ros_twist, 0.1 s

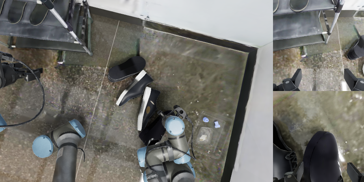R 309 -310 108, 3 -10 -99, -51 -86 7, 87. L 374 359 422, 47 -2 -88, 1 -100 3, 88. Camera 336 -112 1079, 9 3 -100, 27 -96 0

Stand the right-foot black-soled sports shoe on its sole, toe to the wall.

right_twist: {linear: {x: 0.020, y: 0.002, z: 0.010}, angular: {x: -0.17, y: 0.10, z: 0.04}}
right_gripper: {position: 0.087}
left_twist: {linear: {x: 0.000, y: 0.000, z: 0.000}, angular: {x: 0.00, y: 0.00, z: 0.00}}
left_gripper: {position: 0.088}
